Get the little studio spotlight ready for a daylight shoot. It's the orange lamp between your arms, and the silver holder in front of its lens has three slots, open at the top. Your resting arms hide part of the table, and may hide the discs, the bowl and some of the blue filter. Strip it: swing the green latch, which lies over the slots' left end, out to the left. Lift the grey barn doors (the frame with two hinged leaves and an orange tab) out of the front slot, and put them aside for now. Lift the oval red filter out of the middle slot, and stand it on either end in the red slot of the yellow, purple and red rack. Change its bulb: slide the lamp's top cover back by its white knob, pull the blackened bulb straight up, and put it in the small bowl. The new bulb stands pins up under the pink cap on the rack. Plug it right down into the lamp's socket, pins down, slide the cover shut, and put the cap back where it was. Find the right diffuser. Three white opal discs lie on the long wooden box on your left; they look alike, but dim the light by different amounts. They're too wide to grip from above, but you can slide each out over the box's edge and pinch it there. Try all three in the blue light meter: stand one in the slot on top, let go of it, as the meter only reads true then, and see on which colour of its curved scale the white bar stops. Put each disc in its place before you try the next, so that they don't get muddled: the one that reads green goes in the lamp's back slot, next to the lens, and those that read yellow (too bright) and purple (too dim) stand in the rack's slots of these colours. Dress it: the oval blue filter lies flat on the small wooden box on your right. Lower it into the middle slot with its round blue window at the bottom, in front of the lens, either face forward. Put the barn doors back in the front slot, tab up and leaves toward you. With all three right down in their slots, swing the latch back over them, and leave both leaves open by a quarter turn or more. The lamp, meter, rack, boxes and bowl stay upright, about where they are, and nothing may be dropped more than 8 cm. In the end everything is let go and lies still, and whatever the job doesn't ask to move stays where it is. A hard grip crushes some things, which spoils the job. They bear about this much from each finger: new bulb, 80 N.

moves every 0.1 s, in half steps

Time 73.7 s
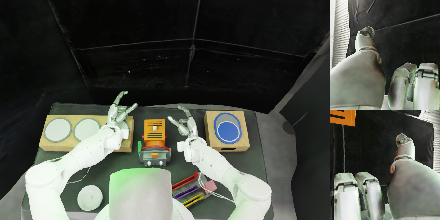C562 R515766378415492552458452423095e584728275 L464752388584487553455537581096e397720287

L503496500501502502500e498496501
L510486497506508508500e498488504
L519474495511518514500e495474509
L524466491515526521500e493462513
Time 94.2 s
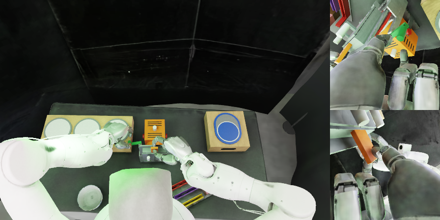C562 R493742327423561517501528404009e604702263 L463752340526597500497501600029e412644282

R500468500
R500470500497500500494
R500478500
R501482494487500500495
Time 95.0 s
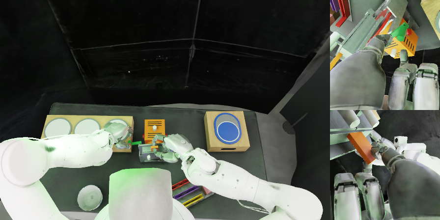C562 R493734325423563509501516401007e605698261 L463752340526597500497501600029e412644282

hold
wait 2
R492478499499496498496e498490504
R474434490493488495496e493468516
R463404473490480490497e489452522
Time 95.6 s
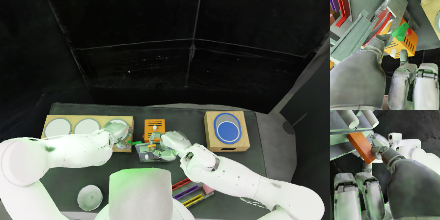C562 R491728324424565504505513401007e604696263 L463752340526597500497501600029e412644282

R469420468494480489497e490458516
R485464484499490496497e495480507
R496494498
hold
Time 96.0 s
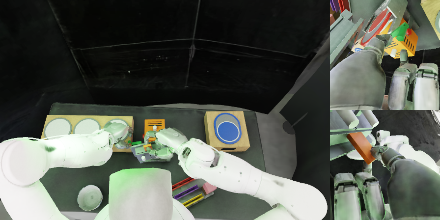C562 R487718320427568496514510401006e603691265 L463752340526597500497501600029e412644282

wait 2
R504494512504502502497e502504499
R522484546513502507497e503518495
R547476586525504508497e507532489
R577482610532508505497e507542484
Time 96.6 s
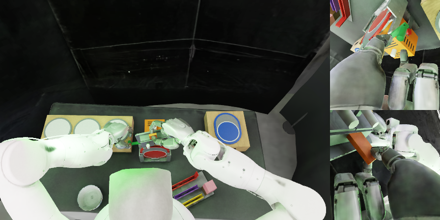C562 R494714334424565507511524404006e604695263 L463752340526597500497501600029e412644282

R603498615534508501497e510546477
R624518605529510494497e510544471
R628534584522510490497e510536471
R612538559516508487497e507526477
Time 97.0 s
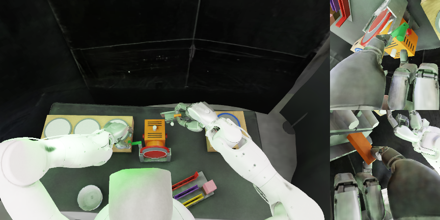C562 R520718354428565526507543410006e606703258 L463752340526597500497501600029e412644282

R572528532508506491497e505516483
R527512511e501506494
R504502502
hold
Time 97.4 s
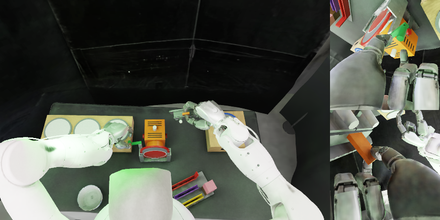C562 R526721357431566529506545411006e606706256 L463752340526597500497501600029e412644282

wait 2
R510550500485502504497e499508498
R536664487454506517497e496528495
R556746465435512525497e496544488
R550702457448514519497e496536488
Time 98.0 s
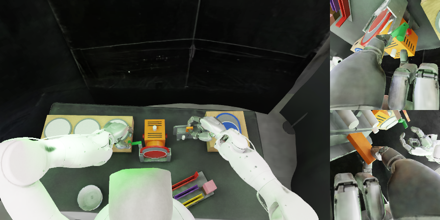C562 R534755352424564512497514401006e606710255 L463752340526597500497501600029e412644282

R521586475478506508497e498516494
R505514496
hold
hold
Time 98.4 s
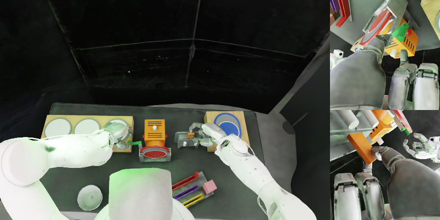C562 R536761351423563509495509400006e606712254 L463752340526597500497501600029e412644282

hold
R500504500
R500508500500502500497
R500510500
R500510500
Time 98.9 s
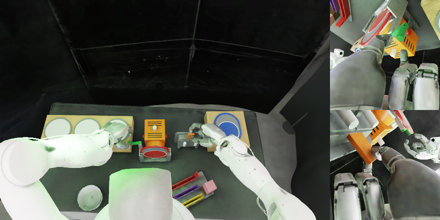C562 R535763351423563510494509401006e605713255 L463752340526597500497501600029e412644282

R500510500497502500497
R500508500
R500508500
R500508500
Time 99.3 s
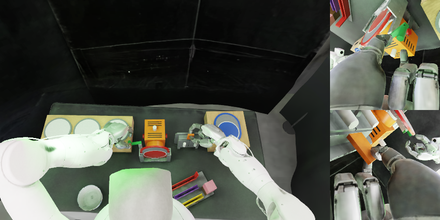C562 R535764351423563510493507400006e605713255 L463752340526597500497501600029e412644282

R500508500
R500508500
R500506500
R500506500
